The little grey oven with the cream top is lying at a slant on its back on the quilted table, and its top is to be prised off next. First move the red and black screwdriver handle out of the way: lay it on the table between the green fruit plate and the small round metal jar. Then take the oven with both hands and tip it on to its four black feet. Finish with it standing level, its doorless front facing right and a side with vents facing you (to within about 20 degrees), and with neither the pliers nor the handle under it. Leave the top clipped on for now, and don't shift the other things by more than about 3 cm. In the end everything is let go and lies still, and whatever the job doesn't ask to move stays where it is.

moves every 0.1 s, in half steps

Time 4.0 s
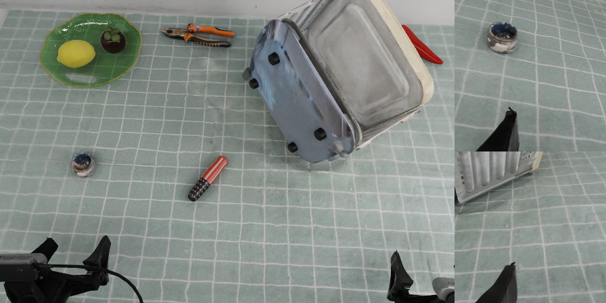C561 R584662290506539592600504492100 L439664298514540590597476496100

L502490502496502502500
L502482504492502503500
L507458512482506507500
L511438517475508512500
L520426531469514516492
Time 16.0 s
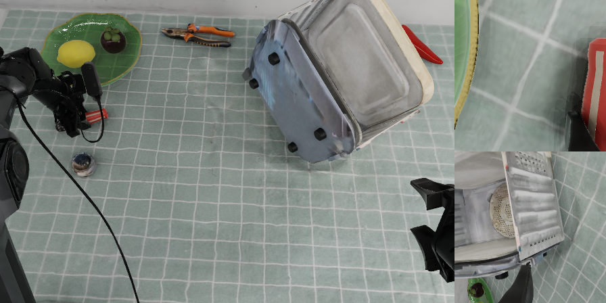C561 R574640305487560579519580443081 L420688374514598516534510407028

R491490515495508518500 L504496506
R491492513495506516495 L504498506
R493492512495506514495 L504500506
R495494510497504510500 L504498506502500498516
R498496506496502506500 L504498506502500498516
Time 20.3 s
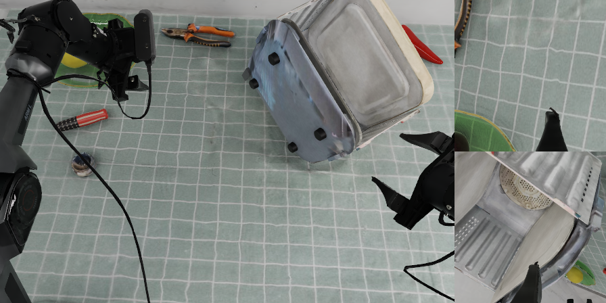C561 R564631320467561572449552432071 L461647374534587535510534406053

R485492515490510527494 L559446478511512491500
R481490517488512531500 L569440476511516491500
R485492513491508523500 L553452481509512491500
R487492513491510523500 L553452477509512491500
R485490515490510525500 L556448472509512491500
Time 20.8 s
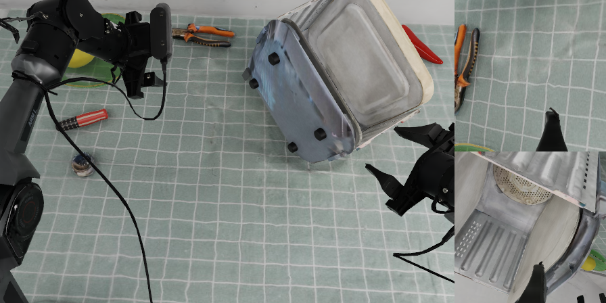C561 R562631324463561570437539433065 L473639371542583536504538408053

R483488519488512531500 L568440466511516491500
R485492513490508525500 L552452473509512491500
R487492513490508525495 L550450469509512491506
R485490517490510527495 L554448464509514489506
R485490519488512529500 L562444460511516489500
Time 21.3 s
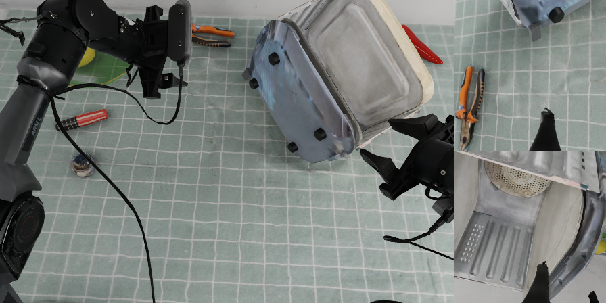C561 R560629328458559569428524435061 L484631365549579536497543410059

R489492515489510523500 L548452467509512491500
R489492511491508521500 L542456469507510491500
R489492511491506521500 L534460472508508493500
R489492511491506521500 L534462472508508493500
R491494509493506518500 L530464472506508494500
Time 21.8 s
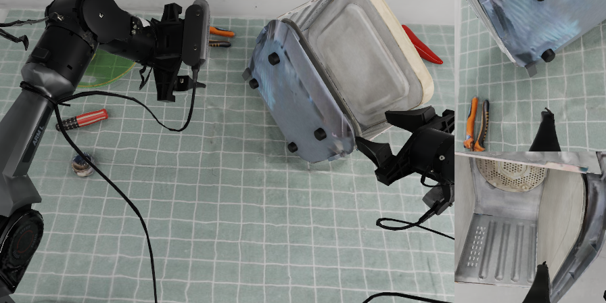C561 R558628331454557568423512438061 L492626360555576535492546412059

R492494507493506514500 L525468476506506494500
R492496505495504512500 L521472481506506494500
R494496504495504512500 L517474485506504496500
R492496503495504510500 L515476485506504496500
R494496502495504510500 L515476485504504496500
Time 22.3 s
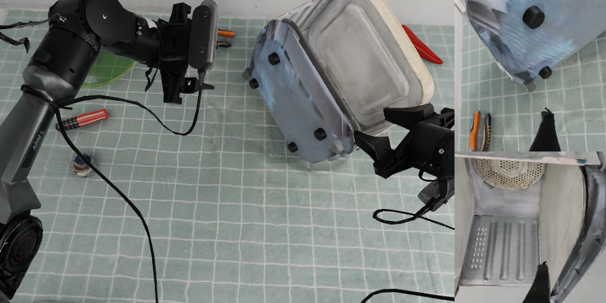C561 R557627332453556568420506440061 L496623357558574534490548413059

R494496502495504510500 L515474485506504496500
R492498501497502508500 L513476487504502496500
R494498500497500508500 L509478489504502496500
R494498498498500506500 L505482492
R494498498 L504484494
